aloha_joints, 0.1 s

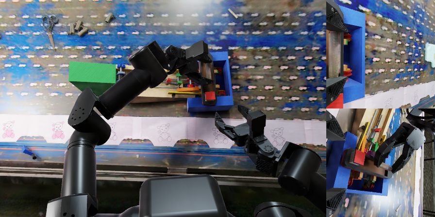R joints 36 -65 -10 -149 -74 27 -31, 369 -183 199, 74 32 -59, 34 -94 -9, 85. L joints -67 14 -70 -68 30 33 -47, 541 -135 158, 4 -72 -69, -100 -5 0, 81. Camera 153 -7 1102, 24 7 -97, 1 -100 -7
[-1.175, 0.237, -1.228, -1.179, 0.522, 0.579, -0.817, 0.78, 0.634, -1.143, -0.171, -2.607, -1.288, 0.479, -0.544, 0.83]

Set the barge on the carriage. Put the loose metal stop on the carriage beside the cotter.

[-1.175, 0.237, -1.228, -1.179, 0.522, 0.579, -0.817, 0.64, 1.198, -0.886, -0.733, -2.597, -0.888, 0.424, 0.106, 0.84]
